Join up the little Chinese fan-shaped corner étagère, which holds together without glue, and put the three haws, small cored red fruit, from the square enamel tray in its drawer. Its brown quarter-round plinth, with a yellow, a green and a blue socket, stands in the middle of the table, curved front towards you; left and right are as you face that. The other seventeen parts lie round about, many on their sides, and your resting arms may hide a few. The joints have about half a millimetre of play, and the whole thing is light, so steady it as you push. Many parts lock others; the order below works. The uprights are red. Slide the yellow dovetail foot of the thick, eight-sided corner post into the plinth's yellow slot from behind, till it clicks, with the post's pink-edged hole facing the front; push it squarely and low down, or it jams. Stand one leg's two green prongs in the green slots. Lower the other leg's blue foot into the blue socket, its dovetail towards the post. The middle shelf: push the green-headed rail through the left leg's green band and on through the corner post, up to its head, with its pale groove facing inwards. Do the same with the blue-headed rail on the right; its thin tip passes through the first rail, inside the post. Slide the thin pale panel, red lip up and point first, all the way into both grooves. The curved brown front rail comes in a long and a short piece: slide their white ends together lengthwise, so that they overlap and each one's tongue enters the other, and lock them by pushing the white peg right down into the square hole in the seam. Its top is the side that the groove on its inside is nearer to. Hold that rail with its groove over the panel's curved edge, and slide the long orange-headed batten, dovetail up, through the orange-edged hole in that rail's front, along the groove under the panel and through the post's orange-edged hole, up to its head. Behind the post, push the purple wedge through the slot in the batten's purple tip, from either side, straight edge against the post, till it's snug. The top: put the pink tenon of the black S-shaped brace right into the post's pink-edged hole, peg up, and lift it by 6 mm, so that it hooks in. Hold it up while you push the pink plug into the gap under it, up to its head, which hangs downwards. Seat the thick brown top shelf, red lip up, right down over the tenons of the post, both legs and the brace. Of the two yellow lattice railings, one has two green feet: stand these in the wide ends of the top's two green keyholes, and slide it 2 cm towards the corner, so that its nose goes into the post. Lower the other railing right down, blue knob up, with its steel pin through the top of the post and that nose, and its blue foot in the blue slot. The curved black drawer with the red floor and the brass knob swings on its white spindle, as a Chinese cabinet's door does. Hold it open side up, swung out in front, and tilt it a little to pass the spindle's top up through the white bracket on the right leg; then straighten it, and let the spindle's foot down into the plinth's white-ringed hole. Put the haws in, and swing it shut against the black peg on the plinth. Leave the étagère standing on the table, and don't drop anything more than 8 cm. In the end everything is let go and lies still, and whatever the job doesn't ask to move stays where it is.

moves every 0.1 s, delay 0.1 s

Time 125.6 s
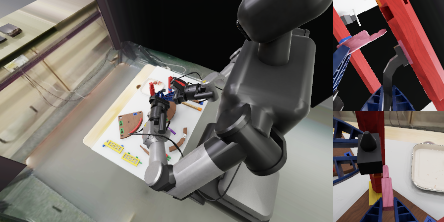C559 R499698391418552522525499597012e608646415 L494680390505520598412454514010e501635264

R503491497501498501490 L499498500
R503493497501498500490 L499498500
R502497497 L499498500
R501498497 L499498501
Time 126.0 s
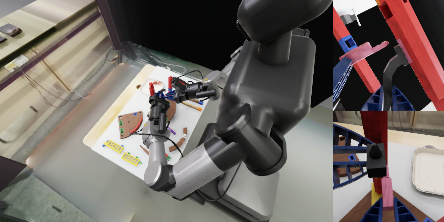C559 R500695390417551520523499597012e609645416 L494680390505520598412454514010e501635264

R500497496 L499497501
R499495494 L500497501
R498495493 L500496500
R498497494 L499497500
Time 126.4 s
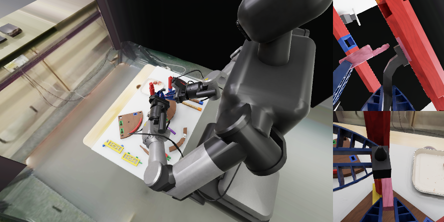C559 R500693389417551521523498597012e608645416 L494679390505520598412454514010e501634264

R499499496 L498498500
R500500497 L499498501
R500500498
R500500498
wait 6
R497500500
R494499501499500500490
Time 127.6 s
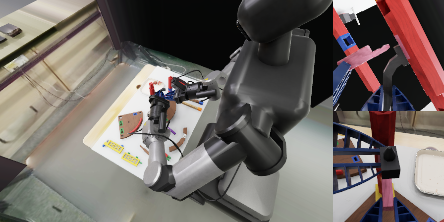C559 R499693388417552520523499597012e608645416 L494679390505520598412454514010e501634264

R495499502
R495499503
R495501502
R494500502
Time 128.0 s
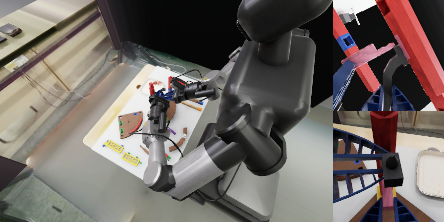C559 R497693388417552520523500597012e606645416 L494679390505520598412454514010e501634264

R494500503
R496500502
R498500502
hold
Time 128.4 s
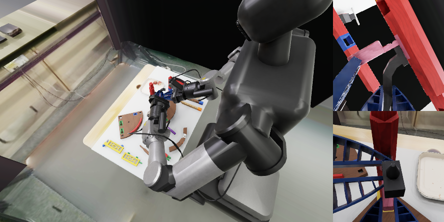C559 R496693388417552520523500597012e605645416 L494679390505520598412454514010e500634264

hold
R496500502
R493500503
R495500502
R495500502
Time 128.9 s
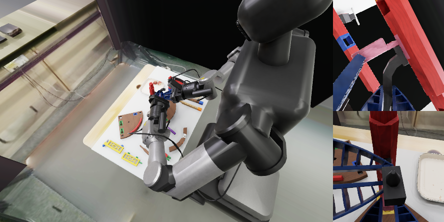C559 R494693389417552520523500597012e604645416 L494679390505520598412454514010e500634264

R494500502500500499490
R494500502
R495500502
R496500502
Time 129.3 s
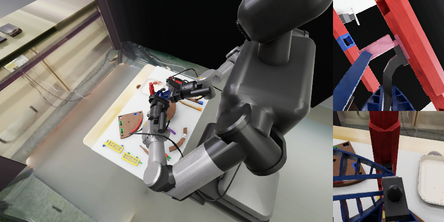C559 R492693389417552519523500597012e602645416 L494679390505520598412454514010e500634264

R496500502
R496500501
R497500501
R498500501
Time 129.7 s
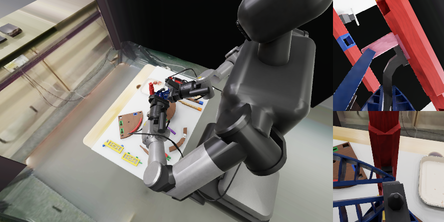C559 R491693389417553519523500597012e601645416 L493679390505521598412454514010e500634264

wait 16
R499500502501500500514 L500500500500500500514
R499500502501500500514 L500500500500500500512
R499500502500500500511 L499501500500500500509
L494505497
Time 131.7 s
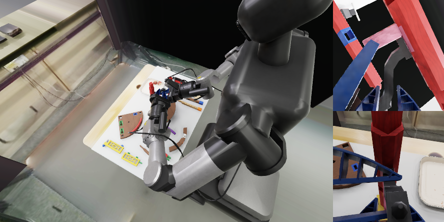C559 R491693389417553519522499597024e600645416 L495677390506519598412454514020e500634264

L496504498
L496503498
L496504498
R513492498 L495500484
R525485495 L494497469
R524488493 L493500470
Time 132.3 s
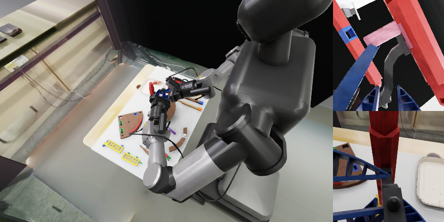C559 R494690389417552520523499597025e602645416 L495676387506519598412454515021e501633261

R512496495 L494502481496495498531
R504500498 L494501487493492495531
R502501499 L493503482490489493519
R502501499 L492505477489487492500
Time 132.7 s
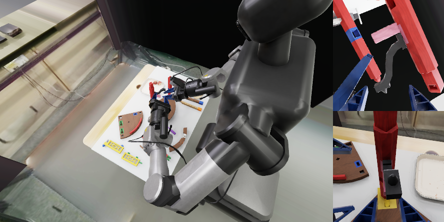C559 R498688388417552520523500597025e605645417 L494676380501525597409459511050e502630253

L491508473488486490500
L490510472488486490500
L489512471488486491500
L489514470488486491500
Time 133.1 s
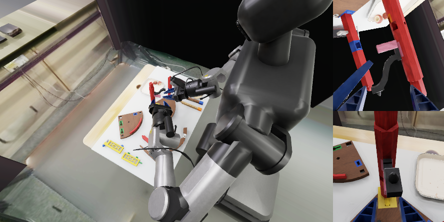C559 R498688388417552519523500597025e606645417 L492678370488541590404473499052e507628245

L488516468488486491500
L488517468487486491500
L487519468487486491500
L487519468488487491500
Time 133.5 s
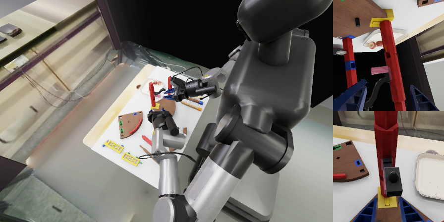C559 R498688388417553519523499597025e606645417 L488684359478557579402486484052e510626240

L487522467488487491500
L487522468487486491500e505502497
L487523469487486491500e504505500
L488523471488486491500
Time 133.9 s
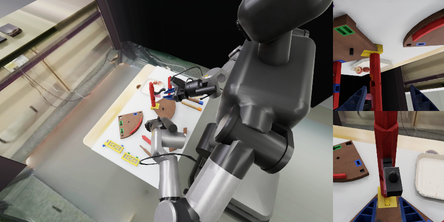C559 R498688388417553519523499597025e606645417 L484692347474573563406495467052e510625238

L487524472488486491500
L487523475488487491500
L487523477488487492500
L488523478488486492500
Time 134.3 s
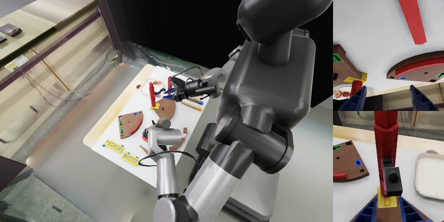C559 R498688388417553519523499597025e606645417 L480701337475585545413501450052e509627241

L491522481488487491500
L492519484489488492500
L493514489492491495500
L495513492493493495500
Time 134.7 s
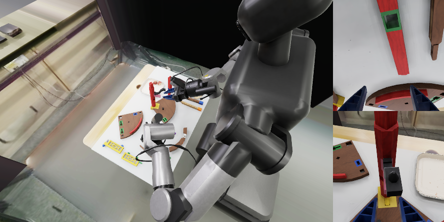C559 R498688388417553519523499597025e606645417 L478709330479594528423502436052e507630247

L496512492493493495500
L495510493494493496500
L496509493495494496500
L497507494496496497500
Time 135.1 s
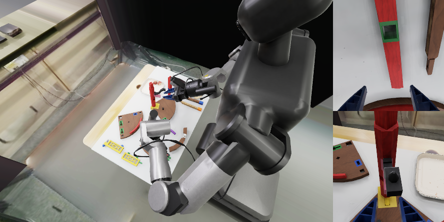C559 R498688388417553519523499597025e606645417 L477713329483597520429502430052e505633253

L497507495496496498500
L498507495495495497500
L498507495495495497500
L497506496495495497500
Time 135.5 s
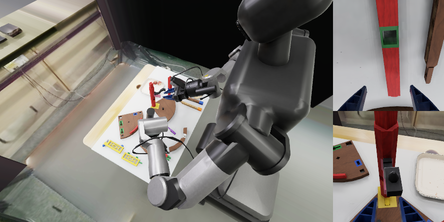C559 R498688388417553519523499597025e606645417 L476716328486598514433501426052e504634256

L498505496497497498500
L498502496
L499501495
L499501495
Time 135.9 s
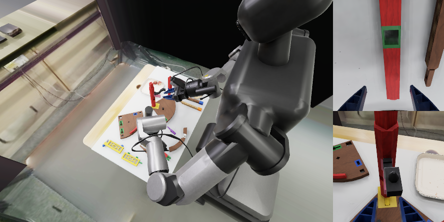C559 R498688387417553519523499597025e606645417 L476717329488599512435501424052e503635259

L499502494
L499502494
L499502494
L498502494
L498502494
L499501496
L499501496
L499501496
L499501496
L499501496
L499501496
L499500497
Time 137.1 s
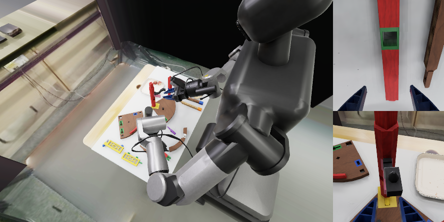C559 R498688387417553519523499597025e606645417 L476717328488599511435501424052e503635258

hold
hold
hold
L499508499499500500492
L499514500499500500492
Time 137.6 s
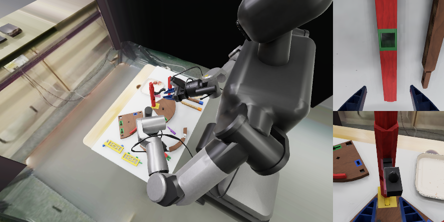C559 R498688387417553519523499597025e606645417 L475717327488599510435500424051e503635258

L500515502500500500495
L500512502
L501507501
L501506501
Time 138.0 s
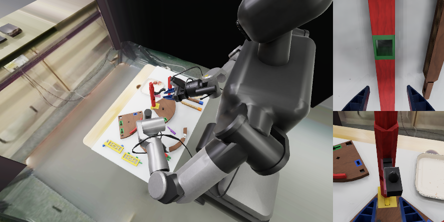C559 R498688387417553519523499597025e606645417 L475722327488599510436500423045e504636260

L500507502
L501507501
L501507501
L500507501
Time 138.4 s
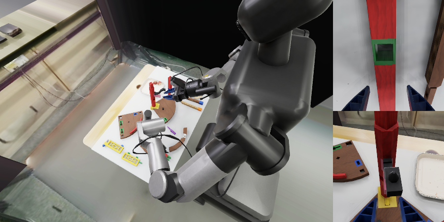C559 R498688387417553519523499597025e606645417 L475724327488599510436500423044e505637261

L500507502
L501504502500500500460
L501501502500501500460
L501500501500501500471
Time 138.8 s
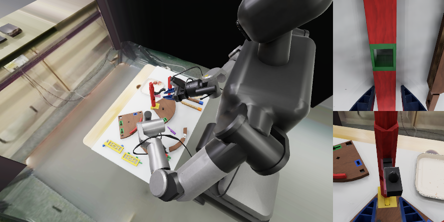C559 R498688387417553519523499597025e606645417 L475726327488599510436500423025e505638261

L501500501500500500481
L501500501500500500481
L500500501500500500481
hold
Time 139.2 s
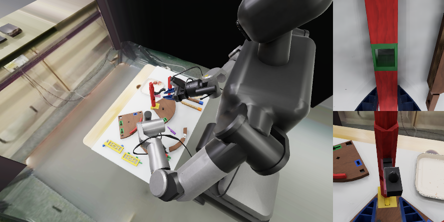C559 R498688387417553519523499597025e606644417 L475726327488599510436500423020e505638261

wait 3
R500500500500496502515 L501489502
R500501499499491503515 L501478502
R504505499499486503508 L496473493504501504490
R506506499500483504500 L493474483507502507490
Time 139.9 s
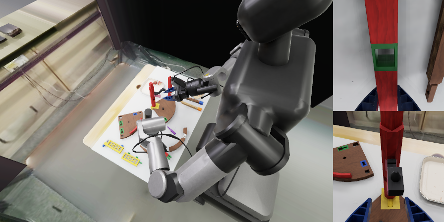C559 R498688386414550511513501599039e608641421 L475721328487599511435500424020e505636259

R510510500501485504500 L495475475508502507490
R512512498501487503500 L496472477509502508490
R512513497501488501500 L497472477509501509490
R518517494503488501500 L500471481510501509490
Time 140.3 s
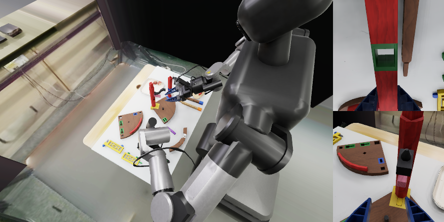C559 R501691385411545492491501600039e615635428 L473710320477594523433502426020e508627243

R524521490503487502500 L502470484511502510490
R523521491502490500500 L502476487508502508490
R522521493503494499500 L505479491507502507490
R523521488503496499500 L505477496509502508490e525487479
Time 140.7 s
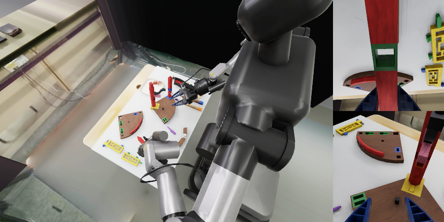C559 R510698381412543479474496597039e622633427 L473698314466587537431503427020e516617229

R527524485502497498500 L507477496509502508490e529490480
R526523485500500498500 L507479499509501508490
R525524485499503498500 L508480503510501508490
R524525484498504498500 L509480505510501508490
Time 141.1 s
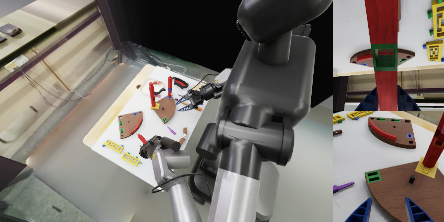C559 R520706375414545477471493595039e630636419 L475689314457576549429504430020e527613222

R517520488495506498500 L512478509511502510490
R510515492492509499500 L515476516514502511490
R503507497495506500500 L518478521514502512490e555525504
R503505501498503499500e502502493 L518480524514502512490
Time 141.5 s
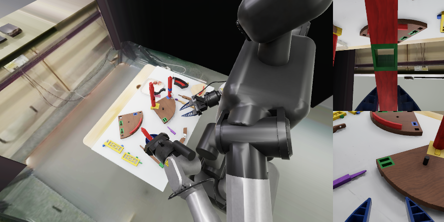C559 R525713370412544481478499598039e638641405 L479679320448558562426504433020e542617220

R499501502 L511489515509501506490
L510494516508501506490
L513490525511502510490
L513493521509501506490
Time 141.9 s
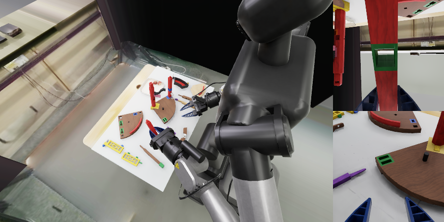C559 R526713370412544482480500598039e639641403 L484674329443540571423504436020e557626225

L512496521508501507490
L513495528511502510490
L512497525510501507490
L511499525509501507490
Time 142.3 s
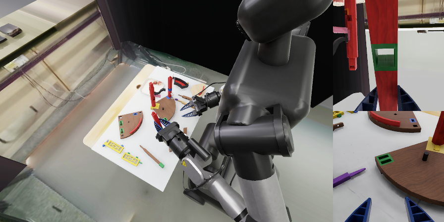C559 R526713370412545482480500598039e639641403 L489672338441523577421503438020e569636235

L512499531510502509490
L511501529509502507490
L510503529510502508490
L510504530510502509490
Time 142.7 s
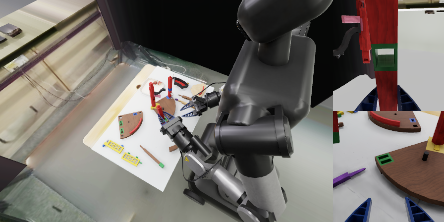C559 R526713370412545482480500598039e639641403 L494672350441506581419502441020e576643247

L508505528509501507490
L505502518506501504490e494510516
L504503514504501503490e490508510
L504503514504501504490
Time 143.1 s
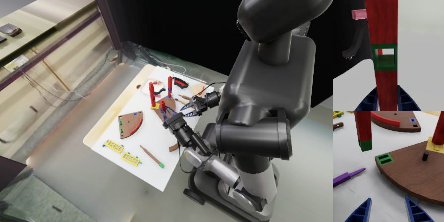C559 R526713370412545482480500598039e639641403 L497674359442493581418501442020e576649258

L504503514504501504490
L502502511504501503490
L502501509503500503490
L500500505e490503500
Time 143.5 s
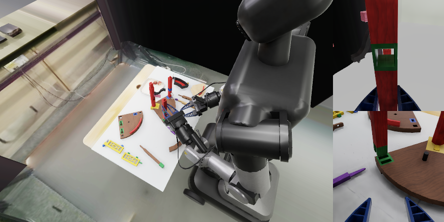C559 R526713370412545482480500598039e639641403 L499675364444486582418500443020e574652263

L500502502e488502494
L501505501
L501505501
L500505500
